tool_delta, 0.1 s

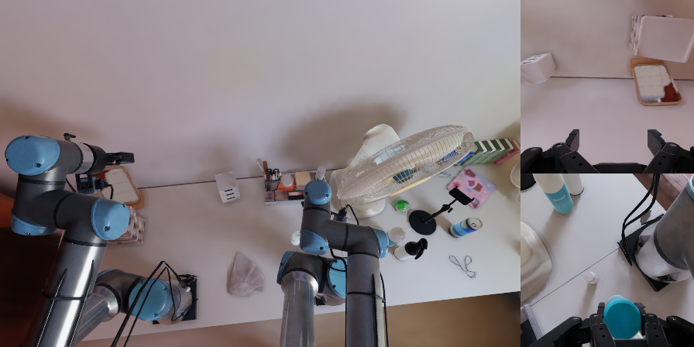R 204 950 275, 19 98 -9, -46 1 -89, 42. L -455 662 416, -5 87 49, -99 1 -12, 88. Camera 1099, -2 87 49, 100 2 0

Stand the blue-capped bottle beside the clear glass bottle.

R478489562501500494460
